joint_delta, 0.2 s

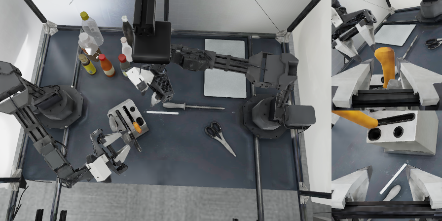R joints -12 19 -17 29 73 -53, -9 51 239, -44 32 -84, 75 65 -14, 52. L joints -54 5 14 79 93 -87, -162 101 304, 66 -72 -21, -73 -54 -42, 33. Camera -267 -27 1037, 26 1 -96, 5 -100 0

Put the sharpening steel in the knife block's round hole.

R513474577428459583499 L447499469469542521501
